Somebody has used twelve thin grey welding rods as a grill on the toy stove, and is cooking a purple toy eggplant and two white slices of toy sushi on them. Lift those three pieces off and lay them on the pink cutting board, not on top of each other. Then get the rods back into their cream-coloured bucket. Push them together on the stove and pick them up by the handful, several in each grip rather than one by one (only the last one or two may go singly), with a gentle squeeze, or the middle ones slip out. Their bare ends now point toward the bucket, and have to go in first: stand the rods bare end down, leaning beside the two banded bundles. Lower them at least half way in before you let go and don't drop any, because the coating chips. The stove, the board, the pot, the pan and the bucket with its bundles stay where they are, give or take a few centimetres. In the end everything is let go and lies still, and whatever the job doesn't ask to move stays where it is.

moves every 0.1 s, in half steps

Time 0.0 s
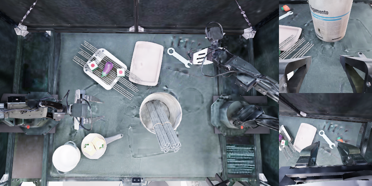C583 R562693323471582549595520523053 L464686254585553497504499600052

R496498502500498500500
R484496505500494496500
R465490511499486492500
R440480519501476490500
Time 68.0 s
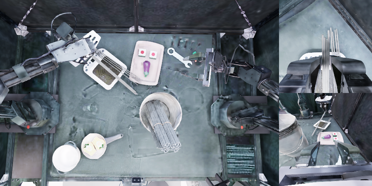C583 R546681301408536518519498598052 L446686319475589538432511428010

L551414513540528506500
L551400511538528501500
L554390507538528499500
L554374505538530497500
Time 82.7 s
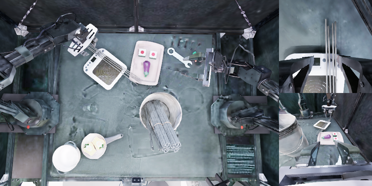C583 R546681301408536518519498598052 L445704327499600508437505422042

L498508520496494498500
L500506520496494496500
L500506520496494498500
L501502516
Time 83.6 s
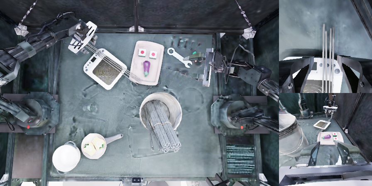C583 R546681301408536518519498598052 L445706330499600504440503420042

L501498506
hold
hold
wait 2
L500512500
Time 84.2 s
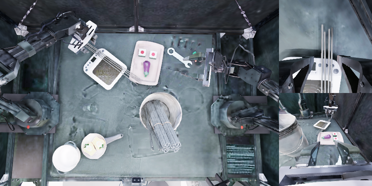C583 R546681301408536518519498598052 L445706331500600505440504420042

L500522500
L500526498
L496524496
L495522492
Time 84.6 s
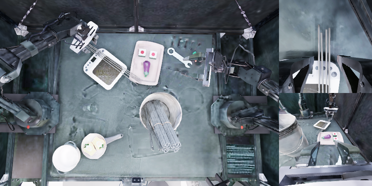C583 R546681301408536518519498598052 L446709332500600506440505420042

L495522492
L495522492
L495524492
L493520491
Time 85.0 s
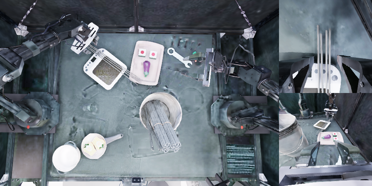C583 R546681301408536518519498598052 L446712332501600506440505420042

L495514492
L495508492
L495506492
L495506492
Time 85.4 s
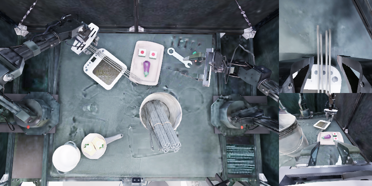C583 R546681301408536518519498598052 L446713332500600505440505420042

L495506492
L497504494
L498502496
hold
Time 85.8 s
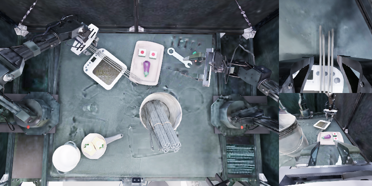C583 R546681301408536518519498598052 L445713331500600505440504420042

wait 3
L500500498500500500494
L500500500500500500494
L500500500500500500488
L500500500500500498488
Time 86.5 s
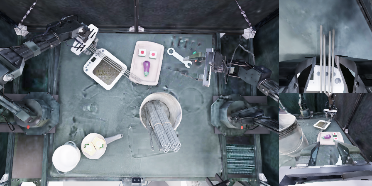C583 R546681301408536518519498598052 L445713331500600504440503420032

L500500500500500498488
L500498500500500500488
L500498502500500500488
L500498502500500500489
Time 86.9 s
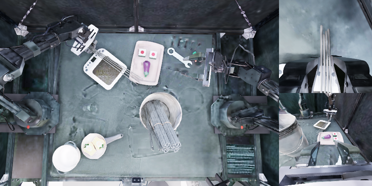C583 R546681301408536518519498598052 L445714331500600504440503420015

L502498502500500500491
L500498502500500500493
L500498502500500500494
L502498502502500500495
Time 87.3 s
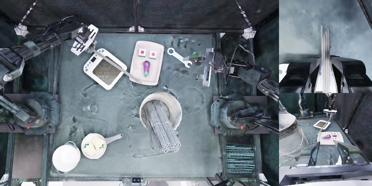C583 R546681301408536518519498598052 L445714331500600504440503420010

L502498502502500500495
L502498502500500498504
hold
hold
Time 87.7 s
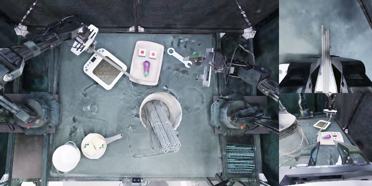C583 R546681301408536518519498598052 L445714331500600504440503420010

hold
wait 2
L500472500507500509500
L500448500513500517500
L507414495522502526500
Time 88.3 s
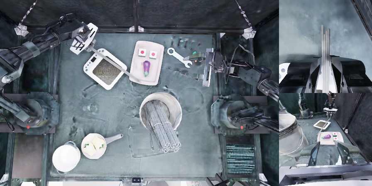C583 R546681301408536518519498598052 L444709331493599508441503419010

L515394487525504532500
L527390492531510531500
L536394501534516525500
L541404508537520517500
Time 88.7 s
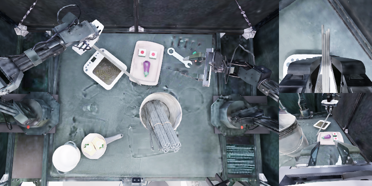C583 R546681301408536518519498598052 L449692330478594526436506424010

L545412510539524511500
L549414508539526507500
L550410504540528506500
L550398498540528502500
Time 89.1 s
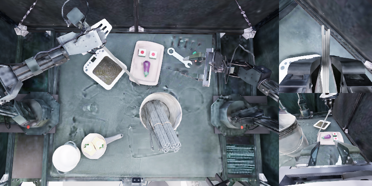C583 R546681301408536518519498598052 L457678331479584549424517438009

L551386494540530500500
L553374489538530497500
L553368487538532497500
L552366482538532497500
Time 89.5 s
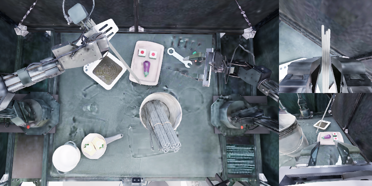C583 R546681301408536518519498598052 L466658328491572569415530458010

L552366480538532497500
L552366475536532499500
L553368473536534499500
L555368467536534499500
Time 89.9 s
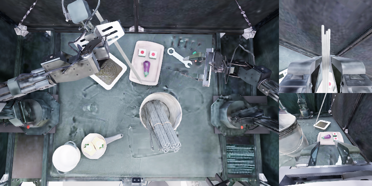C583 R546681301408536518519498598052 L475637324506556583408536482010

L553370467534534497500
L556372461534536499500
L556372459534536499500
L554374453534536499500
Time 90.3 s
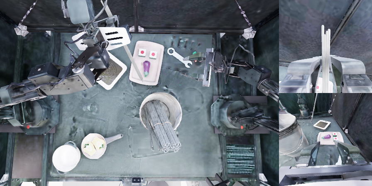C583 R546681301408536518519498598052 L485617317524540588407536509010

L553376450532536499500
L553380442532538499500
L552386438532536499500
L550402430530536501500
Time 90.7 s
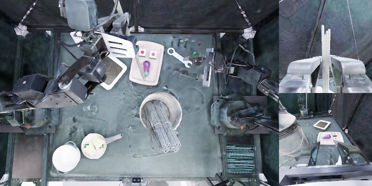C583 R546681301408536518519498598052 L493598308543525587412531535010

L549416422528536500500
L545436422526534500500
L539448423524534498500
L533456425522532498500
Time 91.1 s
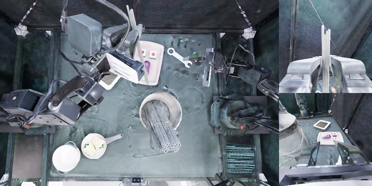C583 R546681301408536518519498598052 L501588295560513579421525556010

L529464424520532500500
L531478420520532502500
L529484416518532502500
L528492414518532504500
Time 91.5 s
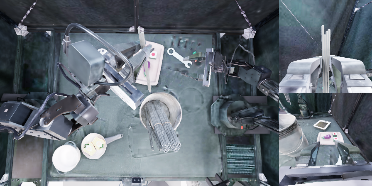C583 R546681301408536518519498598052 L505585282574507567433518572010

L528496414518532504500
L519500441514522503500
L515506449512520501500
L512510451512518501500
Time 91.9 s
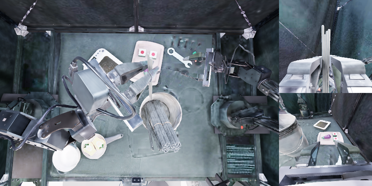C583 R546681301408536518519498598052 L508585272582503557443512582010

L513510447512518501500
L510508459510514503500
L507510466508512501500
L504512472506510501500
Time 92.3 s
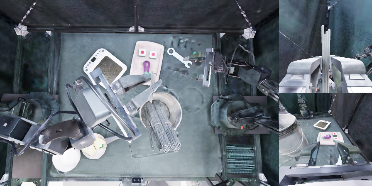C583 R546681301408536518519498598052 L510587266586502550450507586010

L506514472506508501500
L506512472506508501500
L504512474506508501500
L504510476506508501500
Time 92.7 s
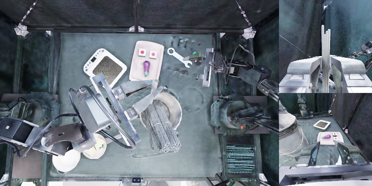C583 R546681301408536518519498598052 L510589263588501547453505588010

L504510478504506500500
L504510476504506500500
L502508480504506500500
L501504486
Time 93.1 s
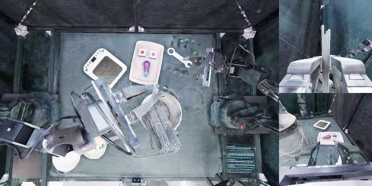C583 R546681301408536518519498598052 L511590261589500545455503589010

L501502490
L501500492
L501502492
L501502492
L501500492
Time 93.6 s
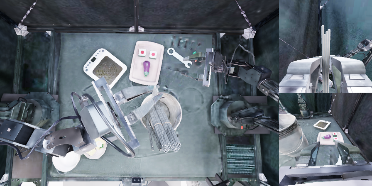C583 R546681301408536518519498598052 L511590261590500545456503590010

L500500496
hold
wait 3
L501516494
L501530490504500502500
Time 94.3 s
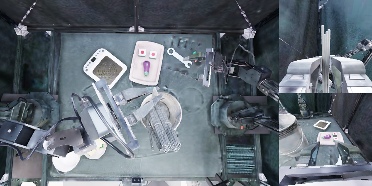C583 R546681301408536518519498598052 L511592260590500544456503590010

L500550482506502503500
L500562478508502503500
L500568476510502503500
L502570476510502503500
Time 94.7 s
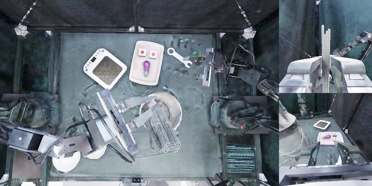C583 R546681301408536518519498598052 L511603256590499543457499590010

L500568478510502503500
L500568478510502503500
L500568480510502503500
L500570480510500503500
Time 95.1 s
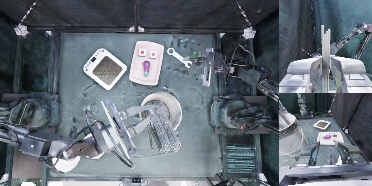C583 R546681301408536518519498598052 L511614252591498541459495591010

L500572480510500503500
L502576480512500503500
L504580480512500505500
L506580478512500505500
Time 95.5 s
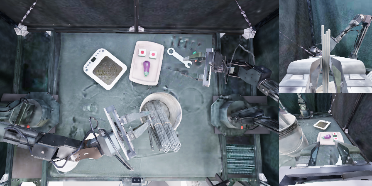C583 R546681301408536518519498598052 L511626248592497540460490591010

L505556486508500505500
L503548488508500503500
L503548492506500503500
L503550490506500503500
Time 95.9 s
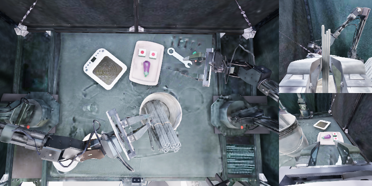C583 R546681301408536518519498598052 L511633246592496539461486591010

L503542490
L503534490
L503532492
L500528496504498502500
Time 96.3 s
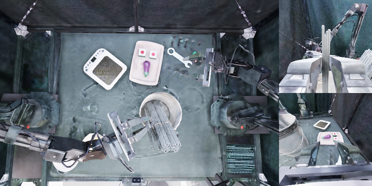C583 R546681301408536518519498598052 L511638244593496538462485591010

L500528496
L502526498
L502528498
L502522500
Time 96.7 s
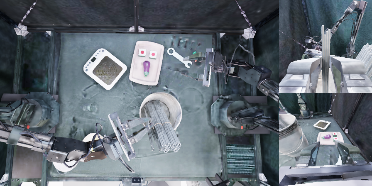C583 R546681301408536518519498598052 L511641243593496538462484591010

L502518500
L502514500
L502510502
L500510502
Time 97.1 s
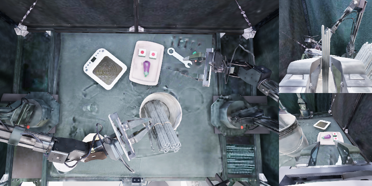C583 R546681301408536518519498598052 L511642243593496538462483591010

L500510502
L500508500
L500504500
hold
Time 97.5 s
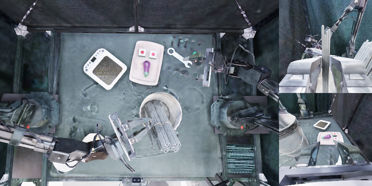C583 R546681301408536518519498598052 L511643243592497538462483591010

hold
hold
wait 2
L500500502502500500531
L500498502502500500531
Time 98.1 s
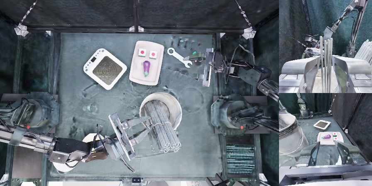C583 R546681301408536518519498598052 L511643243592497539461483591027

L500498500502500500520
L498500500
L486498495500500504500
L475498490497498510500
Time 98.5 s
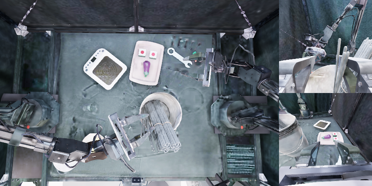C583 R546681301408536518519498598052 L510644243592499539461482590039

L458488478493498513500
L444482475489498515500
L438478472488498517500
L436474474488496517500
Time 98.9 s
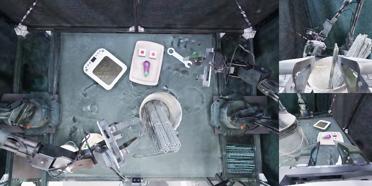C583 R546681301408536518519498598052 L501641238591510540462481591039

L434466472486496517500
L432454470486496517500
L433442468484496517500
L433440468484496517500
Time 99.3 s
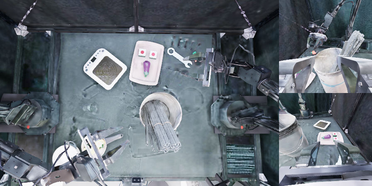C583 R546681301408536518519498598052 L489635233588523542462481591039

L456456478489498509500
L481474488492500501500
L498486496
L502488498
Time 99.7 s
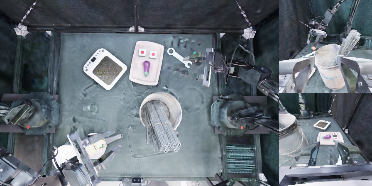C583 R546681301408536518519498598052 L484632230587528541462482591039

L502486498
L502486500
L502490498
L502494500
